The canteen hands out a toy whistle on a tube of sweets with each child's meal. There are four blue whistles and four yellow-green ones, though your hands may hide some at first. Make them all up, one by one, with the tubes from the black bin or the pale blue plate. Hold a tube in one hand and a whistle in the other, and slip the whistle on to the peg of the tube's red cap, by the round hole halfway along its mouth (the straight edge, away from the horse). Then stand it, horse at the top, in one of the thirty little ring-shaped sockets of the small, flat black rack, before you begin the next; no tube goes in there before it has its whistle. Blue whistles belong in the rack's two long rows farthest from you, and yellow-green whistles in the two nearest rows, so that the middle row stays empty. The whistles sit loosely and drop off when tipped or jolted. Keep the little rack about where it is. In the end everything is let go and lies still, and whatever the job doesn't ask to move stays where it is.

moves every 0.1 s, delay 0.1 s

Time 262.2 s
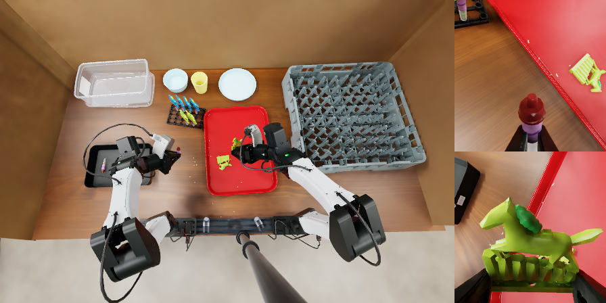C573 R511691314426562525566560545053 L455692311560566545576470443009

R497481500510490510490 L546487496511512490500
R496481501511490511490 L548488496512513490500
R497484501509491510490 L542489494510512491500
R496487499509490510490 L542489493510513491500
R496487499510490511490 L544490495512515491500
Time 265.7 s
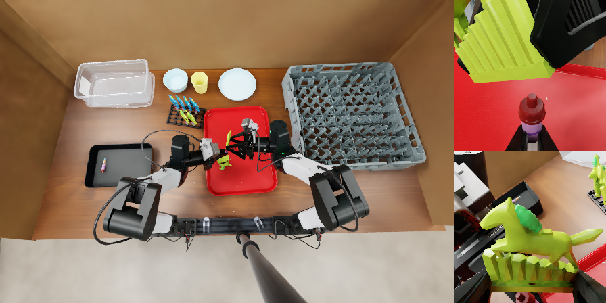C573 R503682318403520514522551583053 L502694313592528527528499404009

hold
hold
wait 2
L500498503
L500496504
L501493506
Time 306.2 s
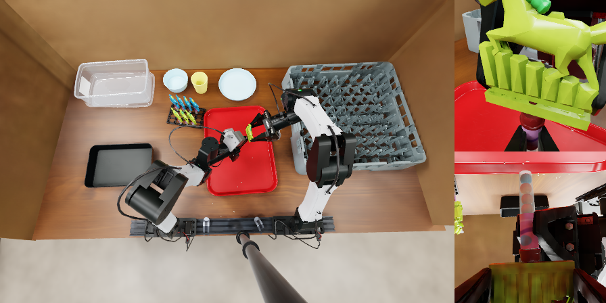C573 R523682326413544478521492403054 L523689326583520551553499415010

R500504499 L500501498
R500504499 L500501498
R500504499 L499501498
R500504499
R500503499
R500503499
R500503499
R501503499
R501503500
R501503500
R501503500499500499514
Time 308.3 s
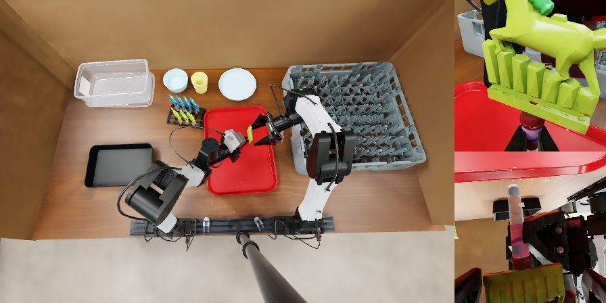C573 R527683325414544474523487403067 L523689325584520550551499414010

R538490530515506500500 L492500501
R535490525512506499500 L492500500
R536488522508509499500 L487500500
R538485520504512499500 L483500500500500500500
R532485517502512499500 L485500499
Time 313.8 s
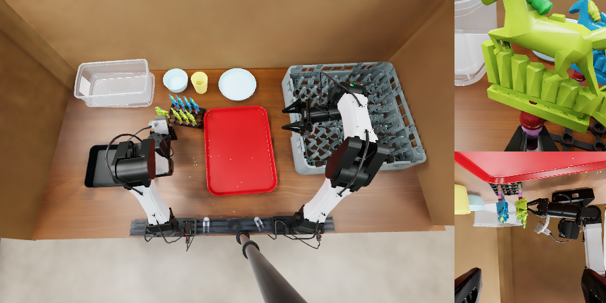C573 R554672337411545507487491401067 L434706358491523597600500509010

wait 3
L499502505
L499504509500500501500
L499506509
L499507506
L500506503
L500505502
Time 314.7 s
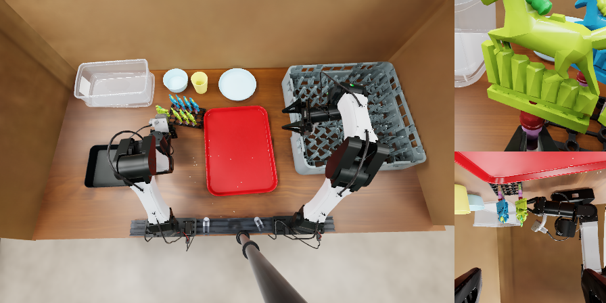C573 R554672337411545507487491401067 L434708360491522597600500509010

L500504501
L500505500
L501505500
L500505500
L500504501
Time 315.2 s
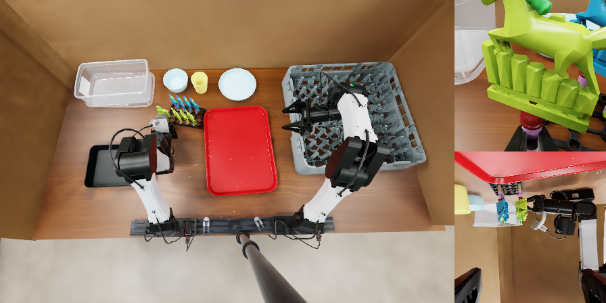C573 R554672337411545507487491401067 L434710361491522597600500509010

L501506501
L501506500
L501507499
L501508498
L501509498
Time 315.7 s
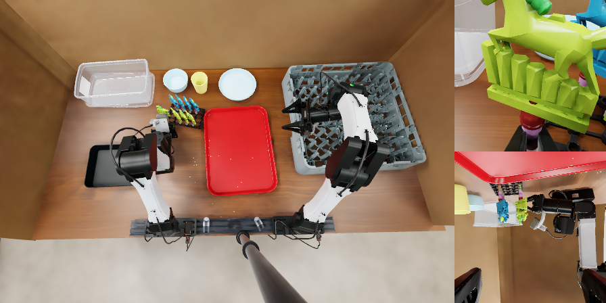C573 R554672337411545507487491401067 L433711362491521597600500509010

L501507498
L501503499
L501502499
L501502499
L501502499
L501502499
L501502499
L501502499
L501502499
hold
L501502499
hold
L501502499
L500502499500500501514
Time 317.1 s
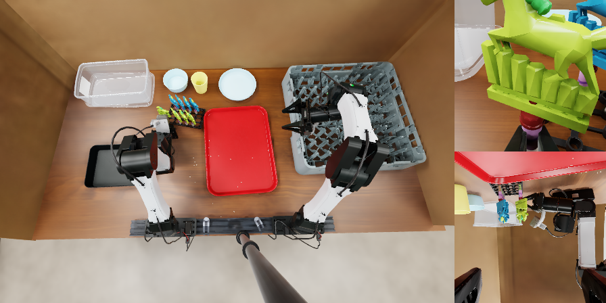C573 R554672337411545507487491401067 L433712361491522597600500509010

L500502499500500500514
L500501499500500500509
L500497500
L500496500
L500496500
L501496493
L502495485
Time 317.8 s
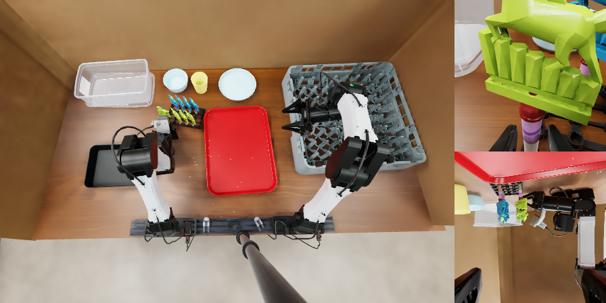C573 R554672337411545507487491401067 L433713361491523597600501509023

L503491473497500500500
L503483466495500499500
L502477476
L501468477498500500500
L501468471493500500500
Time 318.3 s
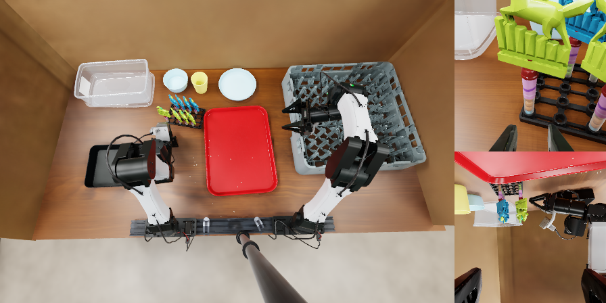C573 R554672337411545507487491401067 L435711350491530595600501509023

L501456470493500500500
L500448477496499500500
L499462488
L498476497503499500500
L498492500
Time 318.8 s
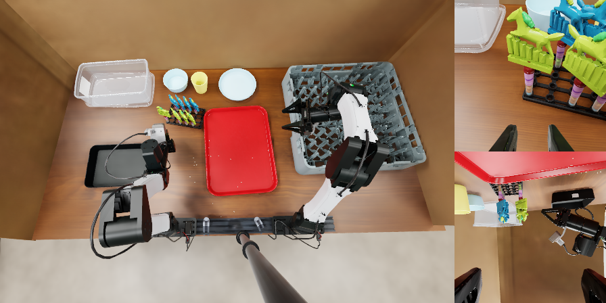C573 R554672337411545507487491401067 L436698339492541591600501508023

L498496500
L498496500
L498496500
L498495501
L498495501
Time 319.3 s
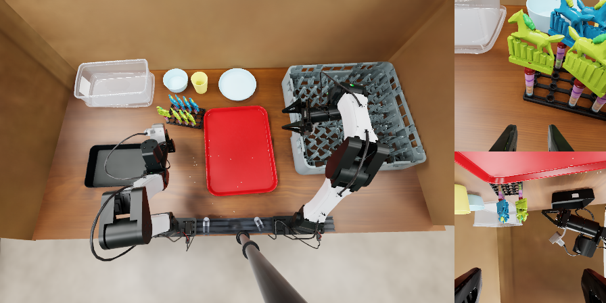C573 R554672337411545507487491401067 L436698339492541591600501509023

L499496501
L499497501
L500498501
L500498501
L500498501
L500498501
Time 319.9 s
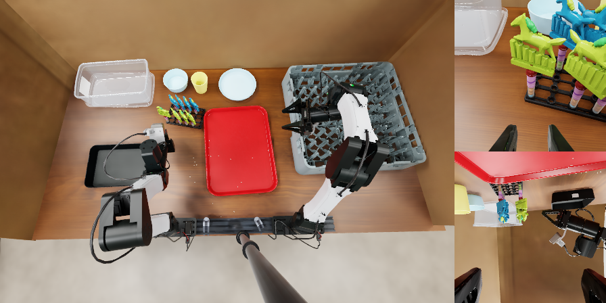C573 R554672337411545507487491401067 L436697339491541591600501509023

L500499502
L500499502
hold
hold
hold
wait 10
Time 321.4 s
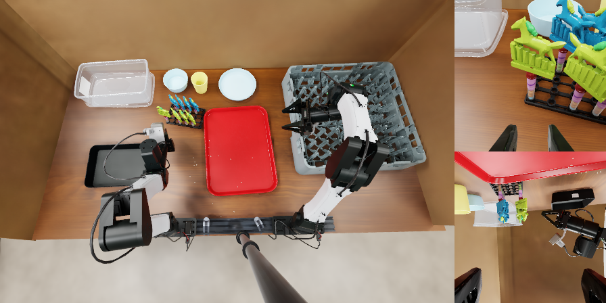C573 R554672337411545507487491401067 L436697339491540591600501509023

hold
hold
hold
hold
hold
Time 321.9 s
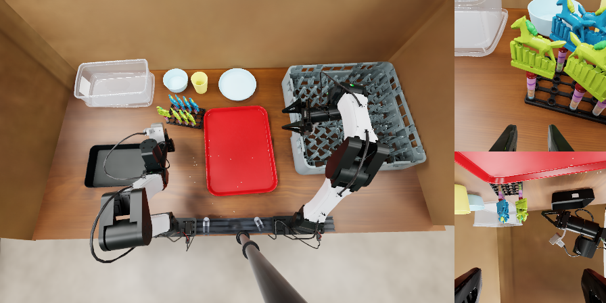C573 R554672337411545507487491401067 L436697339491540591600501509023

done
